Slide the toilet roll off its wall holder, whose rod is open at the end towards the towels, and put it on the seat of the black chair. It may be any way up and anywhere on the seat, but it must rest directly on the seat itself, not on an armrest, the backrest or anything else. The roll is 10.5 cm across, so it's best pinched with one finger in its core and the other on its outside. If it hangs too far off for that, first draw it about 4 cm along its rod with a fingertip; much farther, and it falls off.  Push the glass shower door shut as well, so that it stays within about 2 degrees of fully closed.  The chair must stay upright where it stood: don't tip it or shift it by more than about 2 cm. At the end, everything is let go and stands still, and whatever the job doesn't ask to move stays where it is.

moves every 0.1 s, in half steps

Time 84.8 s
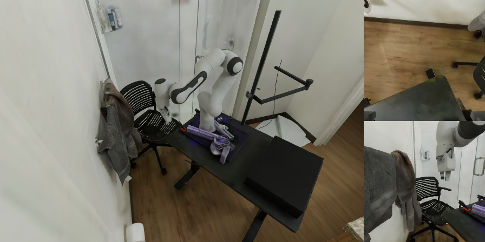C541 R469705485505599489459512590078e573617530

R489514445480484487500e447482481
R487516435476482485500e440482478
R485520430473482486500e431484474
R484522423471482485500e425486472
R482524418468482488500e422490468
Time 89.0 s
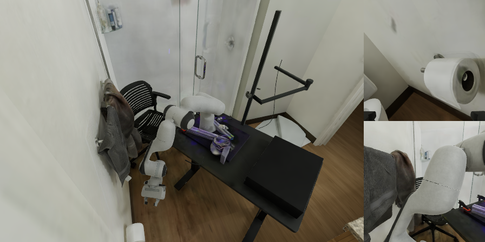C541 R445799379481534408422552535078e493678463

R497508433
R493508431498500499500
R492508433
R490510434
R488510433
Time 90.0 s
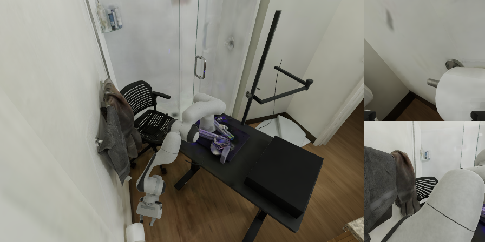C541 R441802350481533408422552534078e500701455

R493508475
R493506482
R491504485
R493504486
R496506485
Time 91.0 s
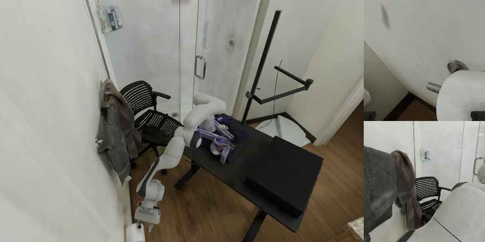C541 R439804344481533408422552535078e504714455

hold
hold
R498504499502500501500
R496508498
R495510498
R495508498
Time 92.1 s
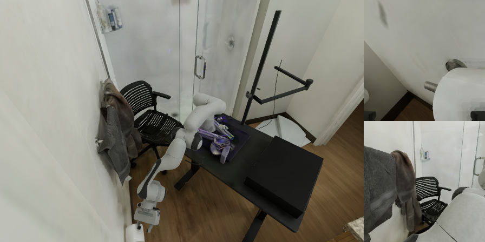C541 R438805343482534408422552535078e506719456

hold
R492502503
R484500506
R472496514
R463492521
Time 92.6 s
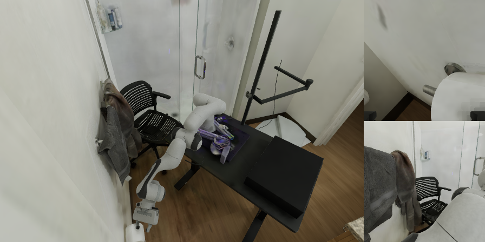C541 R435804344481534408422552534077e505720457

R457496527
R462502527
R469508521
R470510519
R469514521
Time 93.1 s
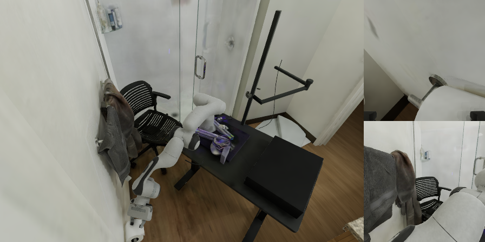C541 R426802348481534408422551535077e503721459

R471516522
R486494518
R503472512
R520472533e464350473
R527492558
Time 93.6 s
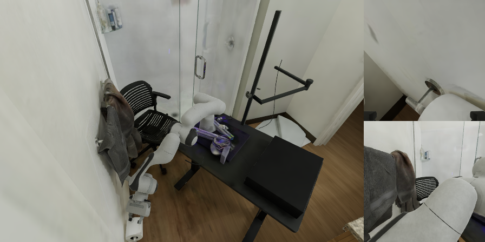C541 R424799355481535408422551536077e498709459

R529520574
R520512548
R507512523
R502526510
R501536512
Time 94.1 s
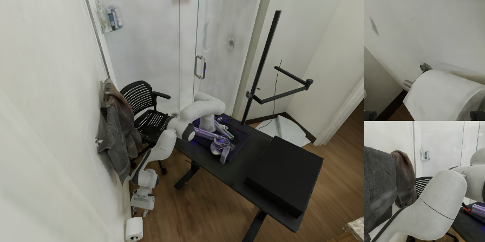C541 R427805365482535408422552535077e494700460

R496526509
R495516507
R498514504
R500516504
R498512505
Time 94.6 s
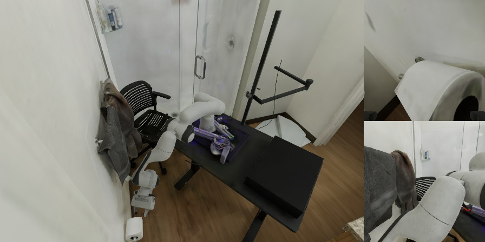C541 R427810367482534408422552535077e494704461

R496510505
R498512505
R499510502
R500504500
hold
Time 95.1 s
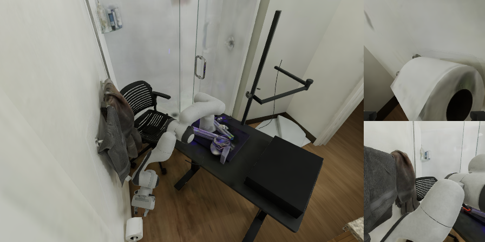C541 R427813368481534408422552535077e494707462

hold
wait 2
R499512487
R500524474
R501528463
R499518462
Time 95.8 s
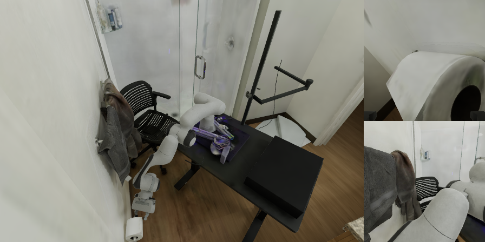C541 R427816363481534408422552535077e497716462

R496506465
R498504471
R501506483
R502500490
R501496494
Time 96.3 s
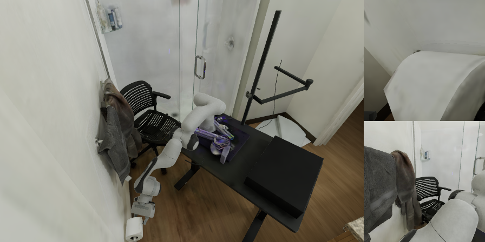C541 R427817358481534408422552535077e501726463

R502498495
hold
R498504504500500500460
R492504508500500500460
R490504509500500500460
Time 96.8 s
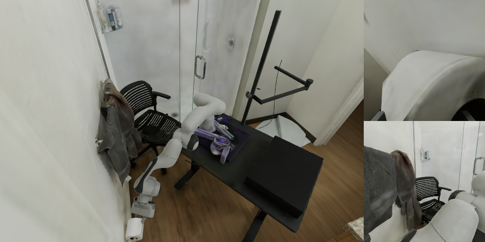C541 R427817358481534408422552535042e501726463

R492504508500500500460
R490506509500500500463
R485506513500500500463
R488506512500500500463
R488506512
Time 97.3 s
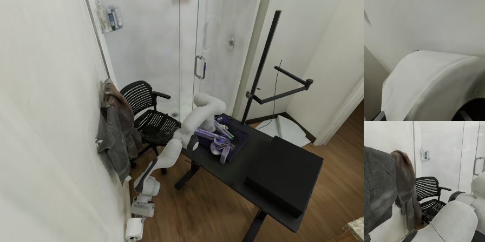C541 R427818359482532407421552533038e501728464

R489504510
R489504510
R489504510
R489504510
R489504510
R490504509
R490504509
R490504509
R488504523501504503490
R487502536501504507490
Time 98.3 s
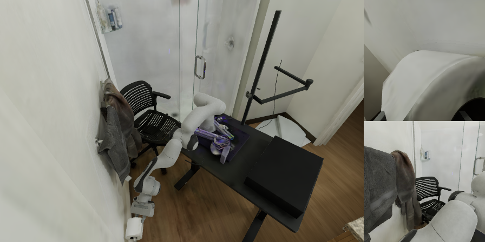C541 R426818360482532407420551533038e500726464

R484502556500504511490
R482502566497502512490
R486504572496502514490
R491504570495502515490
R491504566495502515490
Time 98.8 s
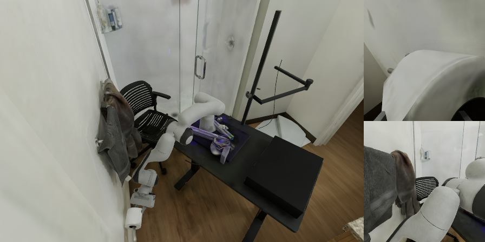C541 R423819376477527407415541533037e492711465

R490504563495500515490
R509482559499502506490
R532460556502506495490
R550438559507508488490
R549438572508510486490
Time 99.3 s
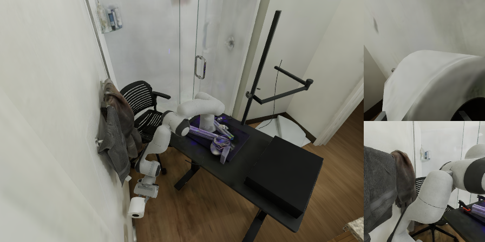C541 R428811392473530409417541538037e487691468

R542442588512514483490
R538440589512514481490
R532436586514516478490
R526436586513516475490
R520440589516518474490
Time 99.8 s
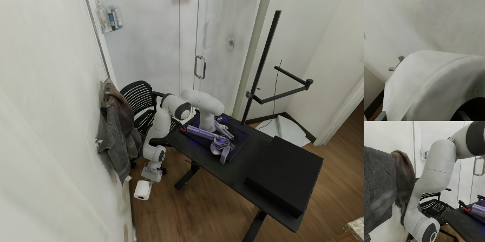C541 R436796416467547418434550555036e489663476

R515442590516518474490
R510440587516518474490
R506442586516516474490
R503442589517516472490
R500440590517518472490
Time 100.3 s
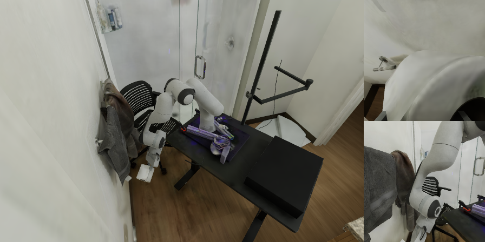C541 R437782440468567433459554573036e495643487

R500440590516516474490
R500440590515514476490
R500442590512514477490
R500440590511514479490
R503440589512512481490
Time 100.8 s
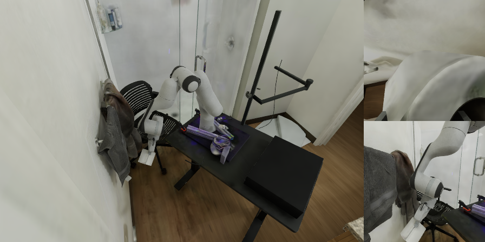C541 R436768462473579445480551584036e503630498

R503440589512510481490
R503440589512508483490
R506442592512506483490
R506440592511504485490
R509440589511502485490
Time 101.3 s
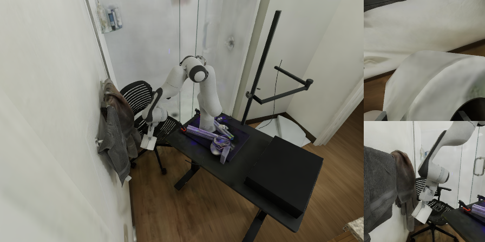C541 R437751489482589457494542590036e518619511

R508440591510502487490
R510440592512500488490
R511440590514496489490
R511440590514494489490
R513440591516494489490
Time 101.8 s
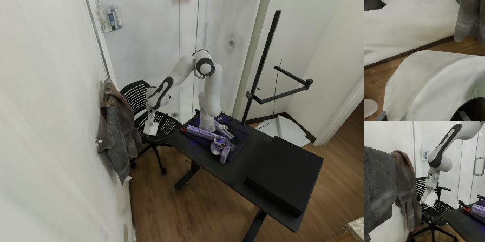C541 R439737511491594466496534594036e533614521

R514440593517492490490
R515438590520488489490
R516438588519486487490
R509464554512492492490
R502490516
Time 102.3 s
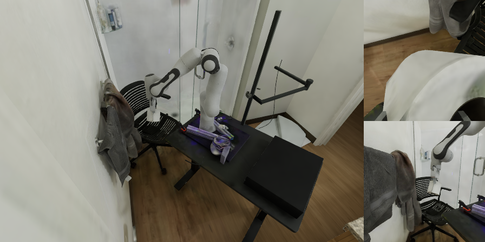C541 R443723533502598480490520597036e544613527

R500508491
R498502495
R495496502
R497496501
hold
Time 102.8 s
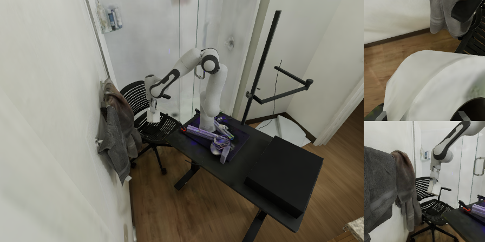C541 R442724532502598480490520597036e543613526

hold
R497502503e494500499
R487510514503502499490e479502497
R471522531508502497490e455504493
R456538546512502497490e427510492
R446550557515504496490e412516492
R444560567518504495490e402524494
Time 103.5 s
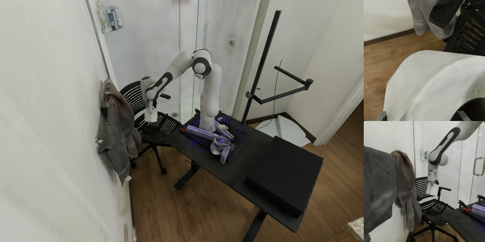C541 R434732543504599489493512599036e527616525

R442572577518502493490e392536498
R440586583520502494490e384548501
R444600589521502492490e379562506
R450612594519500491490e381576513
R458622591517498490490e386588520
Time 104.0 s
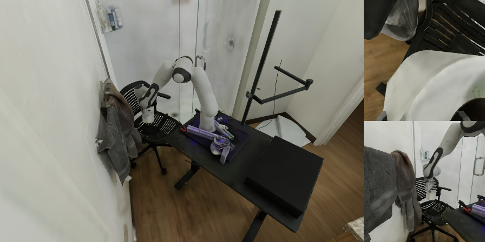C541 R422755563511599504495496600036e501629526

R468630588517496490490e396598524
R481638583516496489490e408606530
R489638576513496490490e423610532
R498634569512494492490e435610533
R507628558510494493490e451606531
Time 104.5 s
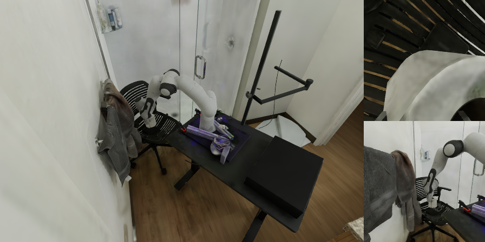C541 R419794586520596518490483598036e477659534

R517618547507494494490e464596528
R518602538505494493490e474586524
R518582530504494495490e483570519
R512560518e491552516
R507534510501498498490e496528509
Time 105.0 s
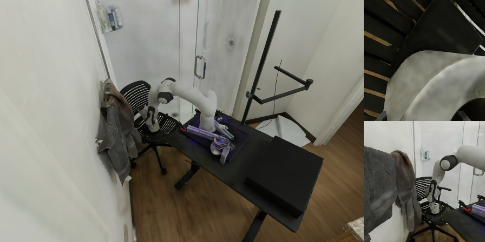C541 R424817594524594522486481597035e471678539

R500510504e498510504
hold
hold
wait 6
R500506500
R500510500
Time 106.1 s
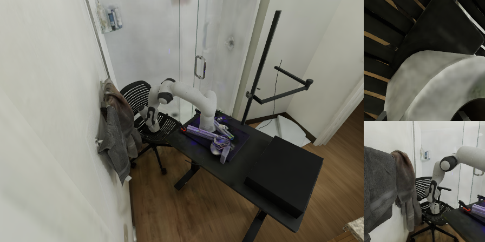C541 R424818594525594523485481597035e471679540

R500514500
R497512501
R497510501
R497510501
R500510500
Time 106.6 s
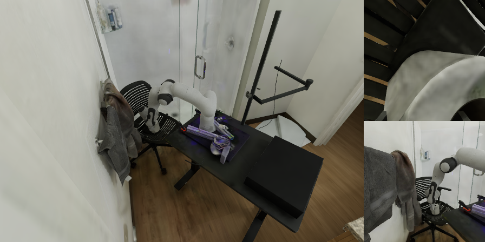C541 R424820594525594523485480597035e471681540

R500510500
R500500500
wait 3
R500500500500500500515
R500500500500500500515
R500500500500500500515
hold
